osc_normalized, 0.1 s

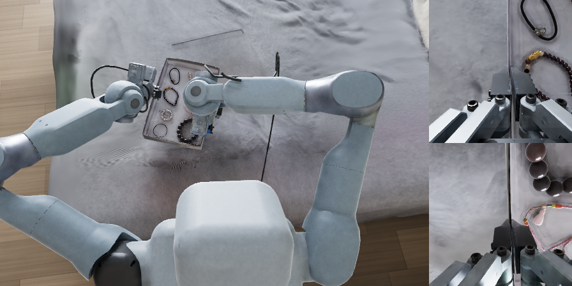R 472 12 88, 29 -6 -95, 27 96 2, 2. L 575 189 94, 56 -15 -81, -26 -97 0, 3. Camera -9 26 1107, 35 -2 -94, -5 -100 1

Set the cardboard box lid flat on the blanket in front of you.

[-0.069, -0.023, -0.034, -0.002, -0.005, -0.040, 1.00, -0.038, -0.044, -0.037, -0.009, -0.005, -0.048, 1.00]
